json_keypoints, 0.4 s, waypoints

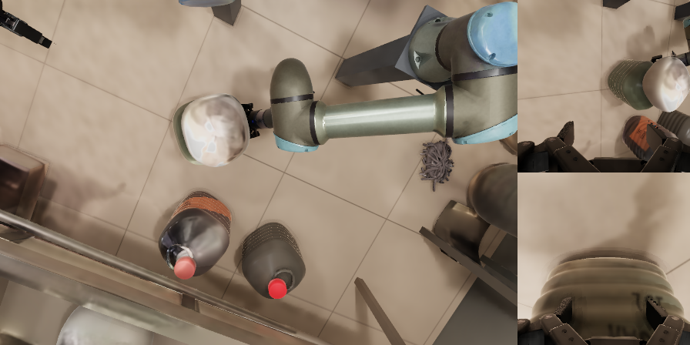R -409 58 118, -35 44 -83, -79 -62 0, 87. L -402 621 637, -18 -41 -89, 1 -91 42, 87. Camera -314 85 1531, -18 -14 -97, 43 -90 5
{"right": {"points": [-367.6, 4.3, 217.2, -367.0, 90.9, 118.2, -451.4, 24.4, 117.9]}, "left": {"points": [-380.4, 670.2, 744.4, -401.4, 572.4, 659.3, -402.1, 669.8, 614.8]}}

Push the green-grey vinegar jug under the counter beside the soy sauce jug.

{"right": {"points": [-368.9, 7.0, 217.6, -367.9, 93.1, 118.2, -452.4, 26.6, 117.9]}, "left": {"points": [-380.4, 670.2, 744.5, -401.4, 572.3, 659.4, -402.1, 669.7, 614.9]}}
